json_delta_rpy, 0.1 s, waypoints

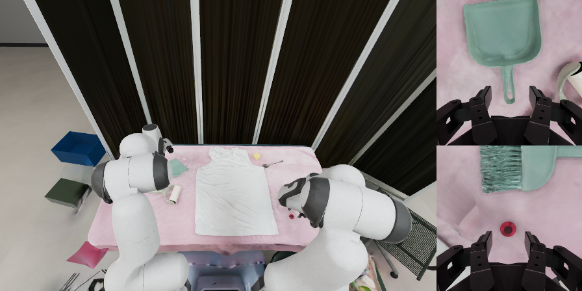R 359 -386 58, 0 0 -100, -68 -73 0, 45. L 593 384 107, 0 1 -100, -75 -66 -1, 52. Camera -129 33 1085, 69 1 -73, 3 -100 1

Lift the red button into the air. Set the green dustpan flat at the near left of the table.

{"right": {"position": {"x": 0.8, "y": 1.4, "z": -4.2}}, "left": {"position": {"x": 5.6, "y": 1.8, "z": -17.6}, "rotation": {"roll": -0.4, "pitch": 0.0, "yaw": 2.1}}}
